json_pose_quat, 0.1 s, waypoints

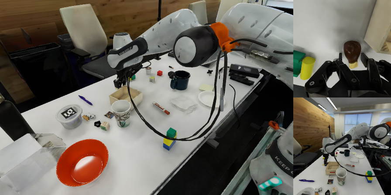R 810 49 10, 11 4 -99, -42 91 -1, 53. Camera 86 433 572, 61 -49 -63, -64 -77 -1
{"arm": {"position": [0.810, 0.049, 0.010], "rotation": [0.060, -0.215, 0.975, 0.008], "gripper": 0.053}}

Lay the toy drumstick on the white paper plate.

{"arm": {"position": [0.799, 0.047, 0.012], "rotation": [0.047, -0.223, 0.974, 0.012], "gripper": 0.054}}
